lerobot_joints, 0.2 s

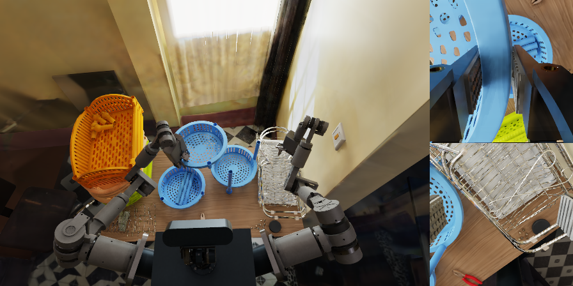R joints -56 94 133 -108 -10 140 16, 452 -409 342, -2 2 -100, -69 -72 0, 81. L joints 18 105 -73 -86 -46 131 47, 413 111 411, 0 -12 -99, -86 50 -6, 20. Camera -111 -48 1464, 52 1 -86, -3 -100 -3
{"right_j1.pos": -56.4, "right_j2.pos": 93.7, "right_j3.pos": 132.5, "right_j4.pos": -107.7, "right_j5.pos": -10.0, "right_j6.pos": 140.1, "right_j7.pos": 15.5, "right_grip.pos": 100, "left_j1.pos": 18.3, "left_j2.pos": 105.5, "left_j3.pos": -73.1, "left_j4.pos": -85.9, "left_j5.pos": -45.8, "left_j6.pos": 131.4, "left_j7.pos": 46.6, "left_grip.pos": 24}

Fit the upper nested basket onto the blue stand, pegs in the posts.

{"right_j1.pos": -56.4, "right_j2.pos": 93.7, "right_j3.pos": 132.5, "right_j4.pos": -107.7, "right_j5.pos": -10.0, "right_j6.pos": 140.1, "right_j7.pos": 15.5, "right_grip.pos": 100, "left_j1.pos": 17.1, "left_j2.pos": 105.9, "left_j3.pos": -71.9, "left_j4.pos": -82.9, "left_j5.pos": -46.2, "left_j6.pos": 129.2, "left_j7.pos": 50.0, "left_grip.pos": 0}
